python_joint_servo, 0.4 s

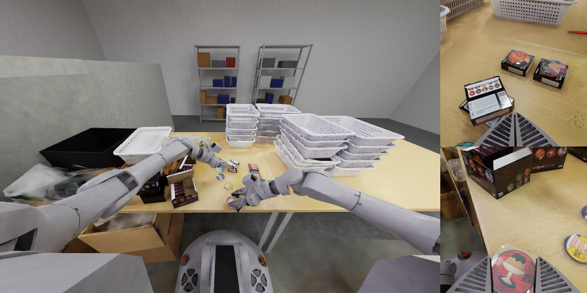R joints -60 -61 -35 -125 33 -40 30, 282 -39 59, 25 65 -71, 93 -36 0, 53. L joints 28 29 46 -77 -19 34 -45, 504 -27 98, 31 -69 -65, -91 -41 0, 0. Base. Camera -116 24 652, 84 0 -54, 1 -100 0
right.servo_j([-1.051, -1.071, -0.608, -2.180, 0.572, -0.702, 0.523])
right.gripper.move(0.053)
left.servo_j([0.496, 0.512, 0.803, -1.339, -0.340, 0.588, -0.786])
left.gripper.move(0.000)
base.move(0.000, 0.000, 0.000)

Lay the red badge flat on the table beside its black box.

right.servo_j([-0.976, -0.945, -0.683, -2.190, 0.535, -0.816, 0.476])
right.gripper.move(0.050)
base.move(0.000, 0.000, -0.001)
